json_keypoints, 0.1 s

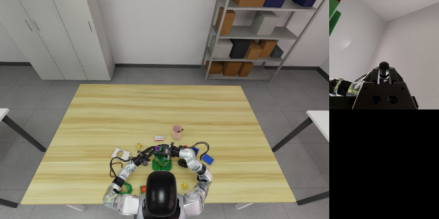R 275 16 303, 33 87 -36, -86 13 -49, 29. L 294 47 267, 48 -77 42, 35 61 71, 15. Camera -130 5 1116, 65 -2 -76, 0 -100 3
{"right": {"points": [234.5, -88.8, 345.8, 295.7, 12.6, 314.8, 253.7, 18.8, 290.7]}, "left": {"points": [236.2, 139.8, 217.1, 300.2, 57.9, 279.8, 287.7, 36.6, 254.8]}}

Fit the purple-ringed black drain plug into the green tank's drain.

{"right": {"points": [238.3, -85.0, 339.0, 287.5, 17.9, 300.5, 270.3, 20.6, 290.8]}, "left": {"points": [236.2, 139.9, 217.0, 297.5, 53.6, 274.4, 290.5, 41.4, 260.1]}}
